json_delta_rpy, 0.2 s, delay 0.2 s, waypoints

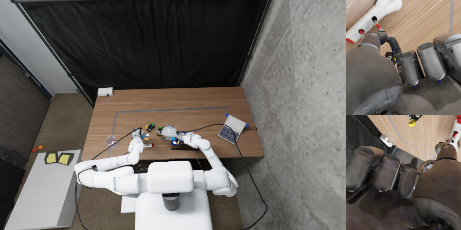R 422 78 177, 38 40 -84, -61 -58 -55, 41, tips -65 -137 234, -61 -188 234, -30 -144 134, -9 -147 131, 10 -154 123. L 409 233 123, -6 27 -96, 96 27 1, 5, tips -55 160 219, -55 175 221, -30 153 127, -9 155 123, 10 161 115. Camera -190 -2 1392, 54 -2 -84, -5 -100 -1

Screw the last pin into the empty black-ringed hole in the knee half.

{"right": {"position": {"x": -4.0, "y": 13.8, "z": -14.4}, "rotation": {"roll": 5.8, "pitch": 12.3, "yaw": -7.2}, "grip": 0.46, "index": {"index_x": 0.1, "index_y": 0.2, "index_z": 0.0}}, "left": {"position": {"x": 0.9, "y": 0.4, "z": -0.2}, "rotation": {"roll": -0.3, "pitch": -0.2, "yaw": -0.4}, "grip": 0.00, "thumb": {"thumb_x": -0.1, "thumb_y": -0.2, "thumb_z": 0.1}}}
